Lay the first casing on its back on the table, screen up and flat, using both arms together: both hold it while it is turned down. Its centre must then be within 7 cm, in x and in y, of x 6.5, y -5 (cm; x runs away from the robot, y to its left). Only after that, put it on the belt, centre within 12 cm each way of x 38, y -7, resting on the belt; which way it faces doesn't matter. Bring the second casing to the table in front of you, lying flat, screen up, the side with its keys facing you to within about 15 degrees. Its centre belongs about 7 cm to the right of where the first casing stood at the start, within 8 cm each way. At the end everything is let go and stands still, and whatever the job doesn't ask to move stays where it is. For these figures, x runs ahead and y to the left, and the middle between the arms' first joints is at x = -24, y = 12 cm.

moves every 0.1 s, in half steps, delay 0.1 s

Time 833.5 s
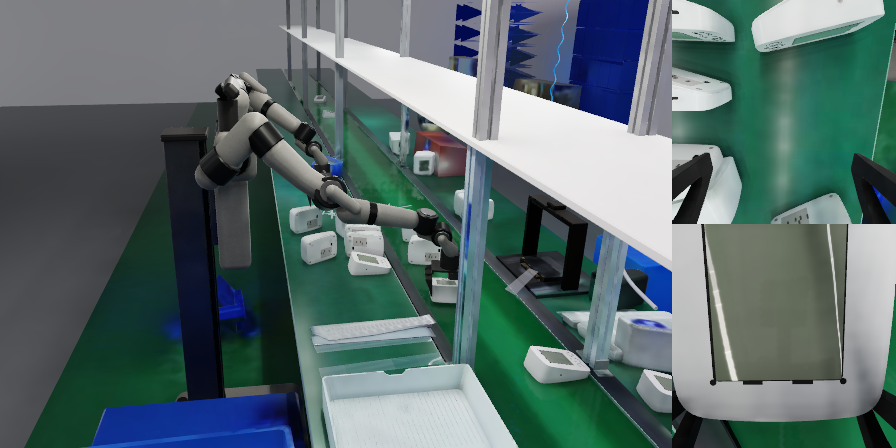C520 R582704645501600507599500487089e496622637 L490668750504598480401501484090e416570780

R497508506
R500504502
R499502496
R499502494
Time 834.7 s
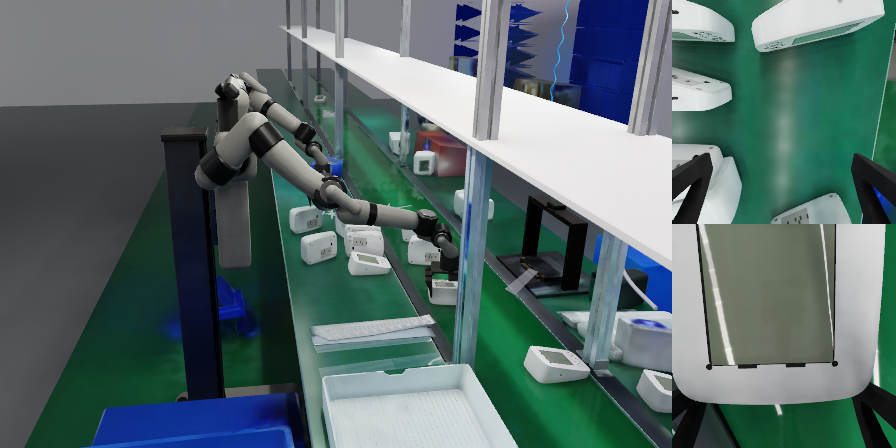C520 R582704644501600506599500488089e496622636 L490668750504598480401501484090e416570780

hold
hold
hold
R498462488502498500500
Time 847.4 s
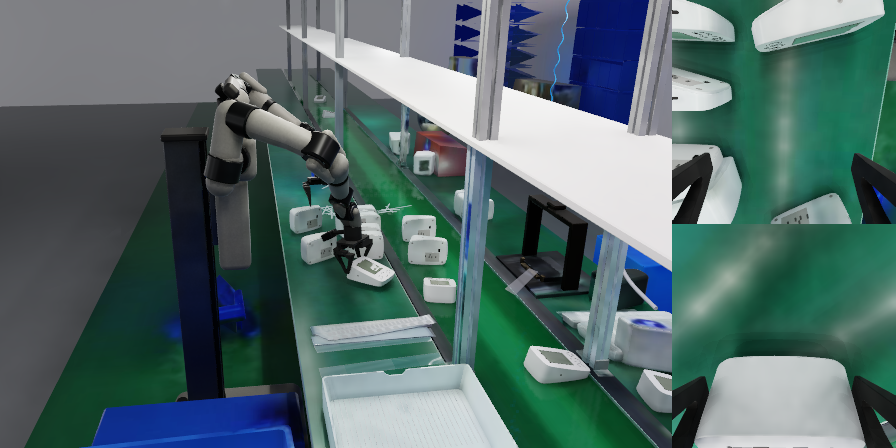C520 R516699684506600495562501578090e490591624 L490668750504598480401500484090e416570780

R506498473502542500490
R506500471502540500490
R506500471500540500490
R508498469500542500490
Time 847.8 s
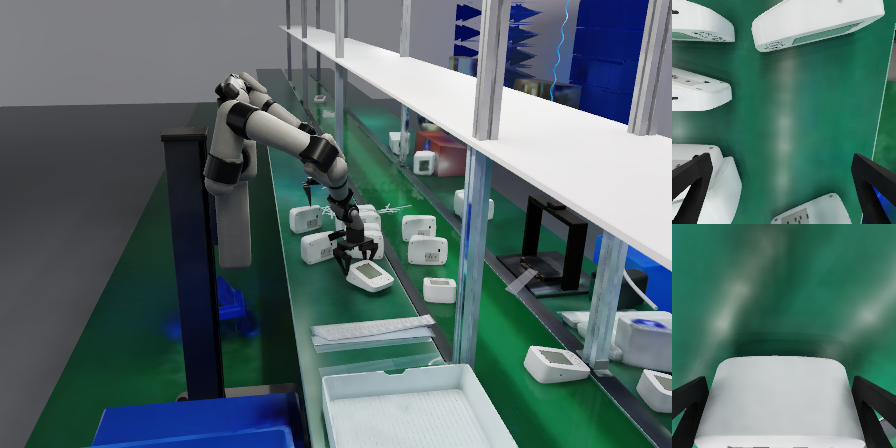C520 R517699679505600494580500560090e489592621 L490668750504598480401500484090e416570780

R510498469502542500490
R510500469502540502490
R510502467500540502490
R512500469500542500490
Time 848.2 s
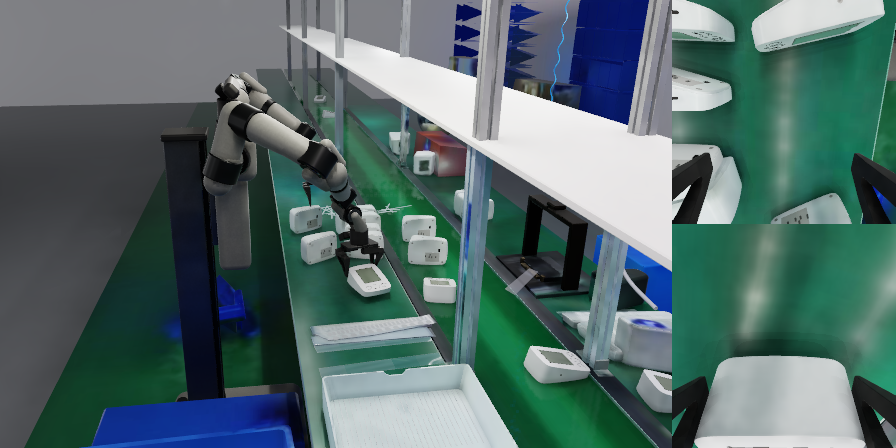C520 R520699674502600493594501535090e488595618 L490668750504598480401500484090e416570780

R514500468500542500490
R513502465500540500490
R513502465500540502490
R513502463500542502490
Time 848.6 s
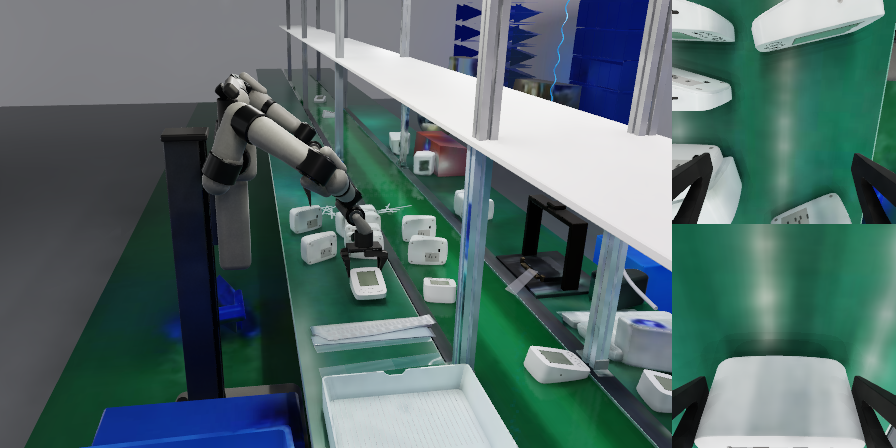C520 R523699668500600493600500504090e488600614 L490668750504598480401500484090e416570780

R517502464500542500490
R515502462500542500490
R511504461500542502490
R511504461500542502490
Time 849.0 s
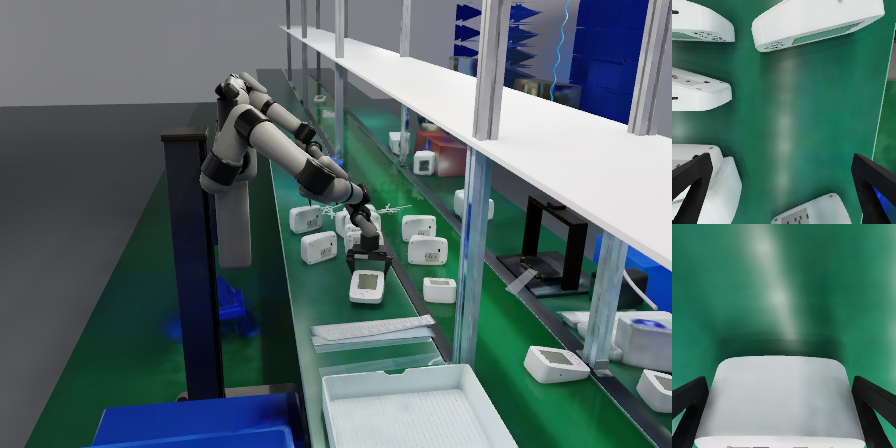C520 R527698662499600494598500479090e487605611 L490668750504598480401500484090e416570780

R511506461500542502490
R509506461500540502490
R509506461498540502490e493526489
R507506463498542502490e493524491
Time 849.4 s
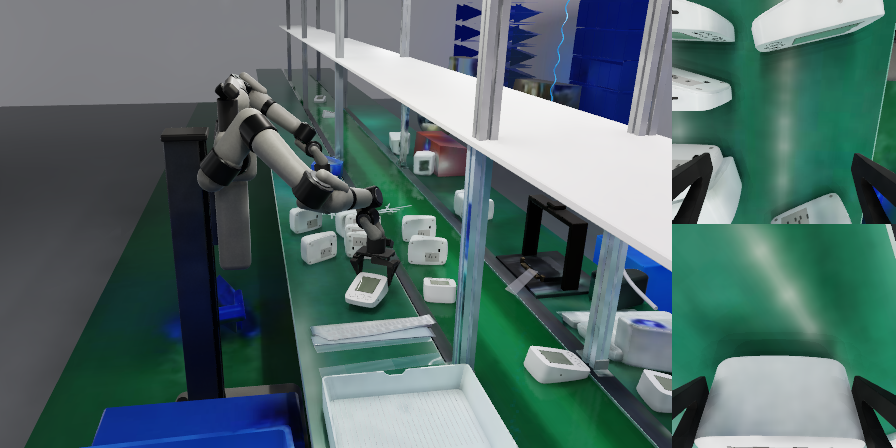C520 R530699656497600494588500452090e485612609 L490668750504598480401500484090e416570780

R511502465500542502490
R510500473500532500490
R501506476500524502490
R497508477499520504490e500492498
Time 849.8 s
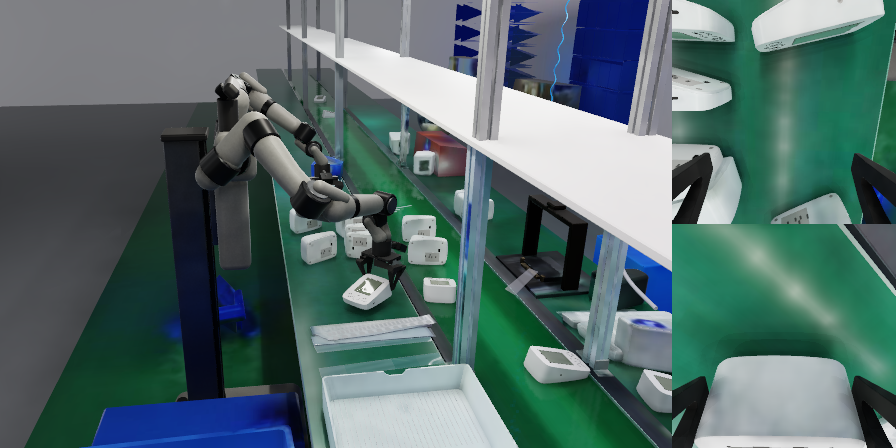C520 R532699651496600495574499433090e484616607 L490668750504598480401500484090e416570780

R501504480500520502490e504476501
R513492479498520498490
R520486483499522496490
R514494484500522498490
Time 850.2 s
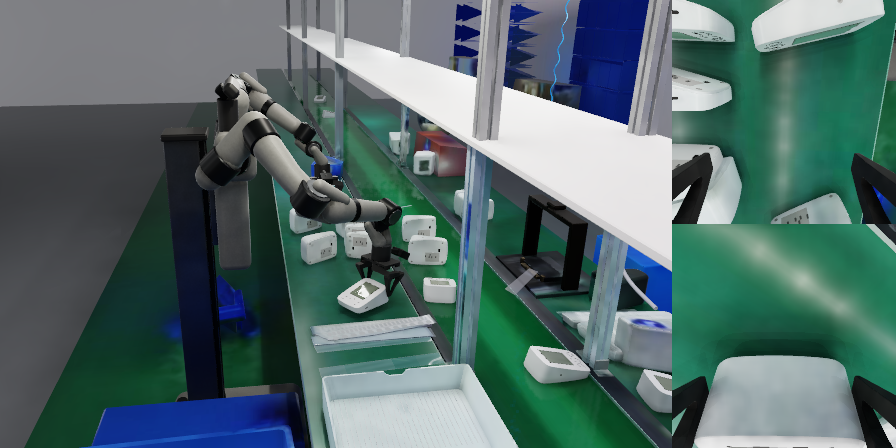C520 R532700647493600495562501422090e485612608 L490668750504598480401500484090e416570780

R512494483500520498490
R519488480501528496490
R523484477501536496490
R529484478499538494490
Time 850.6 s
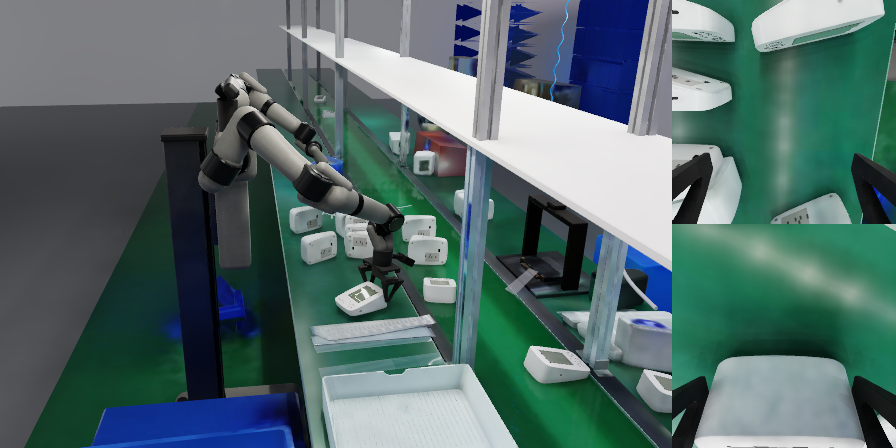C520 R531702641490599496547501412090e487604611 L490668750504598480401500484090e416570780

R530488484501540494490e511446542
R519494490501532496490
R517496496503524496490
R512502502503512496490
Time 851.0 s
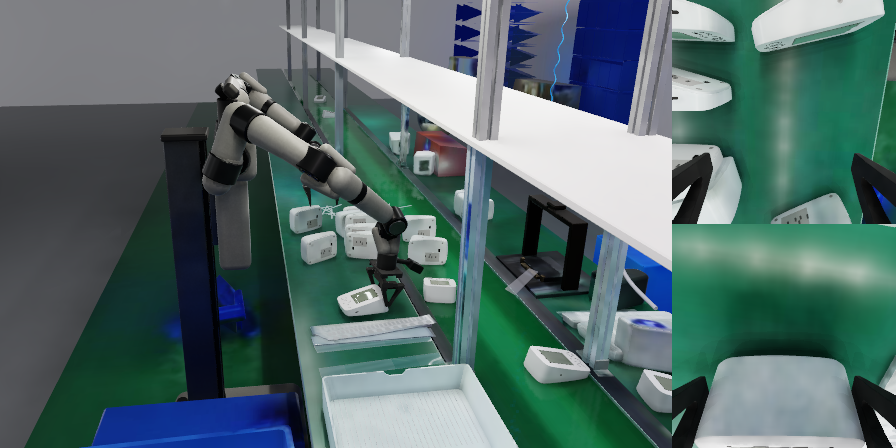C520 R535701638492600498524500403090e488596617 L490668750504598480401500484090e416570780

R506510501e507490525
R502508502e507488527
R505502509
R507502511
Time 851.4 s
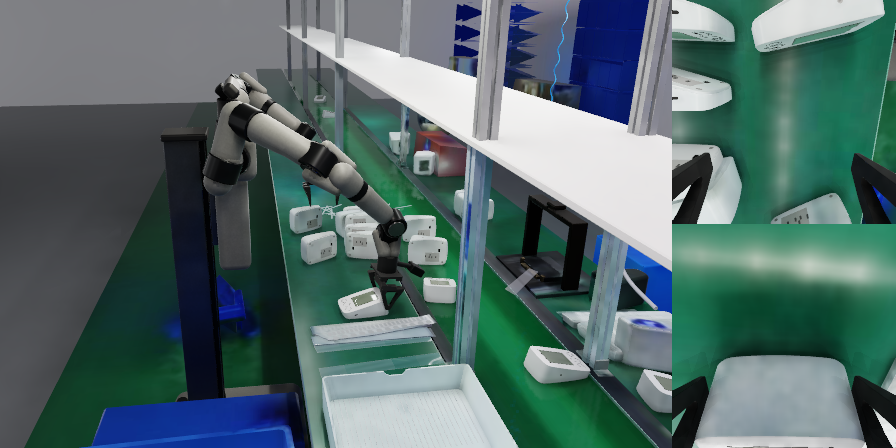C520 R535703637492600497523499403090e489595620 L490668750504598480401500484090e416570780

R505502505500500500514
R504502503
R507500505
R507500507e504496519
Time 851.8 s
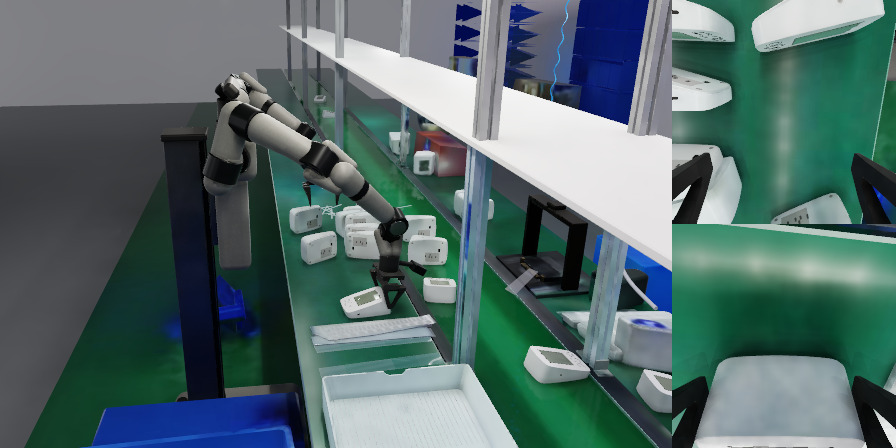C520 R536703637493600497523499403090e490595622 L490668750504598480401500484090e416570780

R509500509e505494521
R505498509
R503498508
R501498504
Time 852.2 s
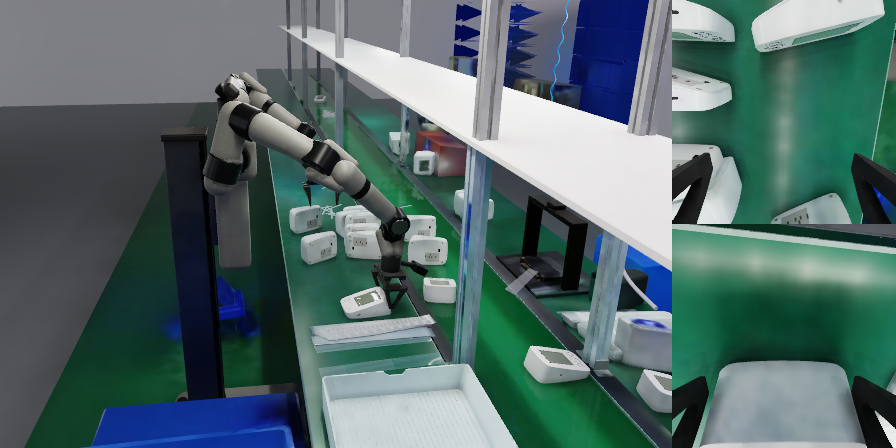C520 R537704638493600497523499403090e490595624 L490668750504598480401500484090e416570780

R501498504
R499498504
R499498504
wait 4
R510492503
R521484507
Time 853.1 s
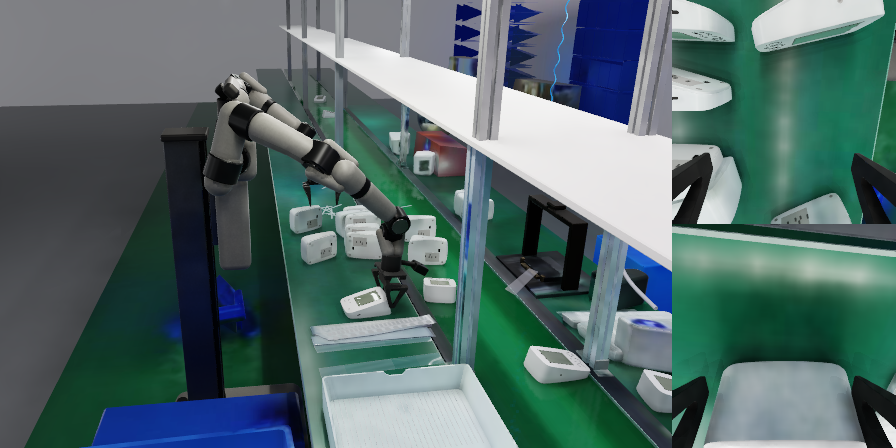C520 R538703638492600498523500403090e490594625 L490668750504598480401500484090e416570780

R526456503500492498500
R524432503500480498500
R519418496500476498500
R516418486498476498500
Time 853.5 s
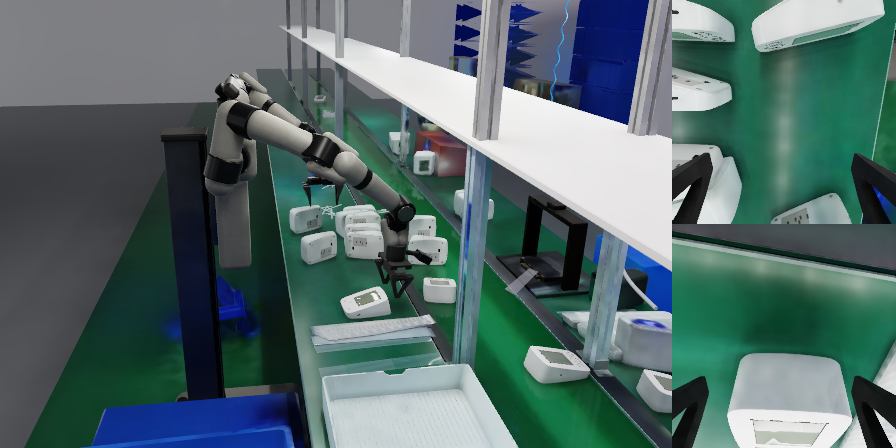C520 R542692640493600499533501406090e490589626 L490668750504598480401500484090e416570780

R510420483498478500500
R509422481496478499500
R506452487496486497500
R503482490
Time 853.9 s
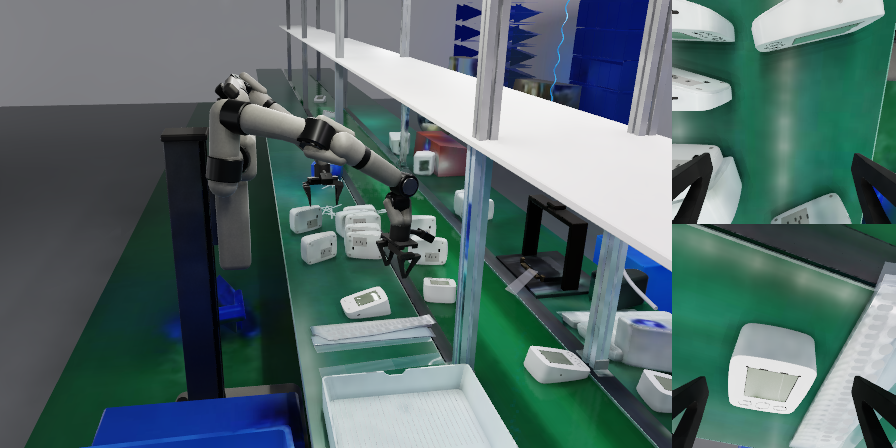C520 R544678639494600498546500411090e487580625 L490668750504598480401500484090e416570780

R497502492
R497504492
R499504492
R499504492
R499504492
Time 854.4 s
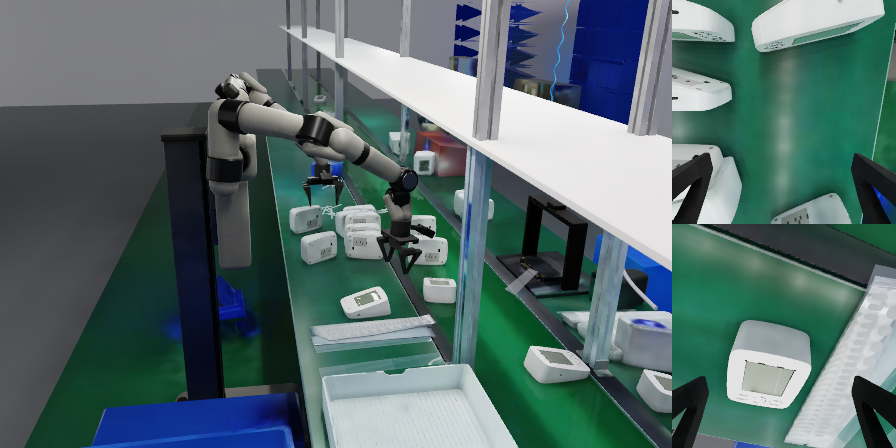C520 R543678638494600497546500411090e487579625 L490668750504598480401500484090e416570780

R499504494
hold
hold
hold
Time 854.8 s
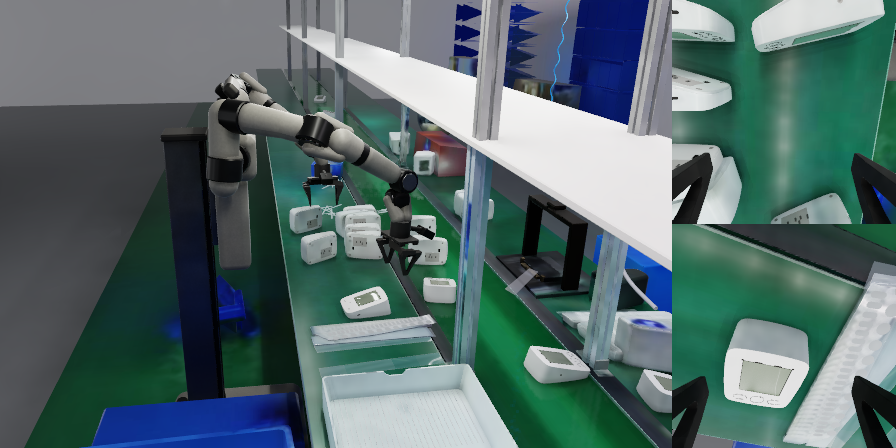C520 R543678638494600497546500411090e487579625 L490668750504598480401500484090e416570780

hold
hold
hold
hold
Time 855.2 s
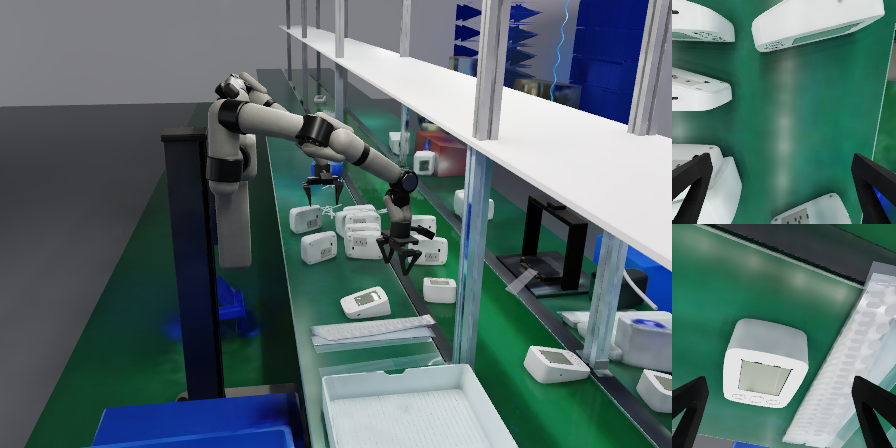C520 R543678638494600497546500411090e487579625 L490668750504598480401500484090e416570780

hold
hold
hold
hold
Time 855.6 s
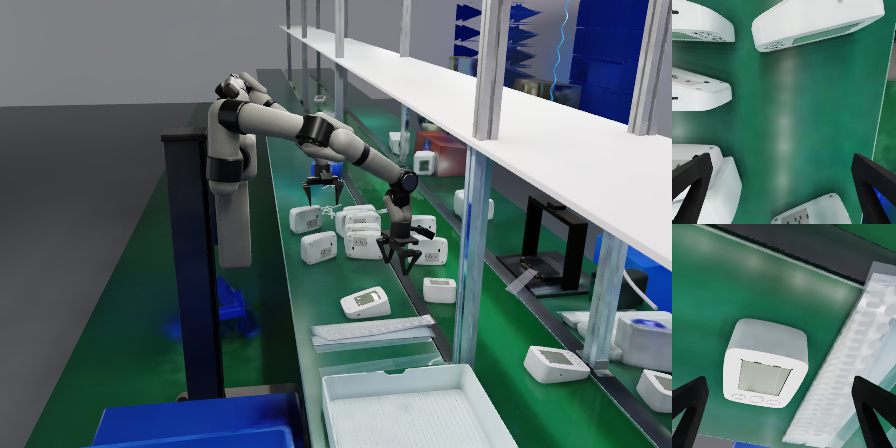C520 R543678638494600496546500411090e487579625 L490668750504598480401500484090e416570780

hold
hold
hold
hold
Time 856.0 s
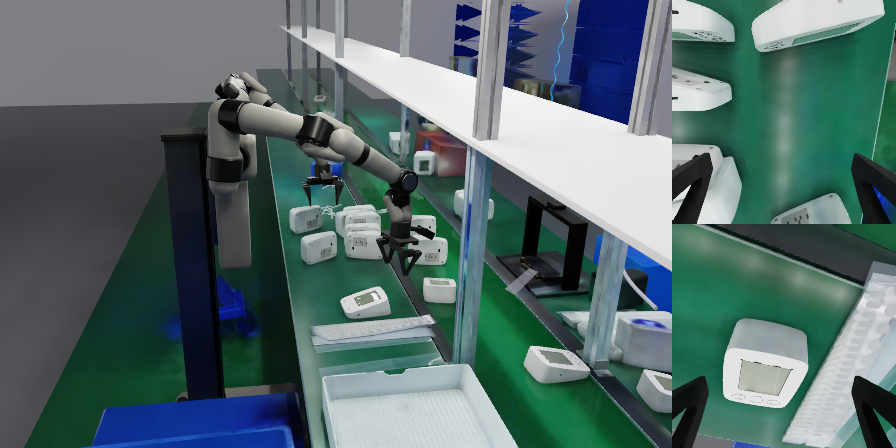C520 R543678638494600496546500411090e487579625 L490668750504598480401500484090e416570780

done
